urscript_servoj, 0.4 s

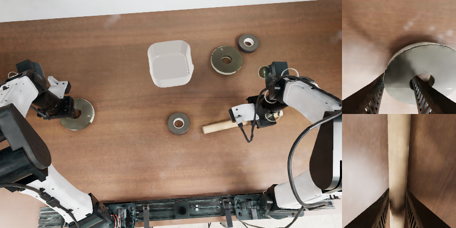R joints -5 102 54 -45 -11 -105, 277 -242 15, -2 20 -98, 99 16 1, 26. L joints 22 117 77 -50 0 23, 340 386 14, 0 -1 -100, -2 -100 1, 46. Camera 60 30 791, 31 -1 -95, -7 -100 -1
servoj([-0.0903, 1.7806, 0.9507, -0.7907, -0.1987, -1.8375]) # right
rq_move(183) # right
servoj([0.3852, 2.0417, 1.3371, -0.8719, -0.0020, 0.3971]) # left
rq_move(128) # left

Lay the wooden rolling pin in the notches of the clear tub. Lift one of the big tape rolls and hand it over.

servoj([-0.0216, 1.7283, 1.0559, -0.9135, -0.2089, -1.7427]) # right
rq_move(255) # right
servoj([0.3496, 1.8989, 1.3059, -0.9353, 0.0536, 0.4166]) # left
rq_move(255) # left
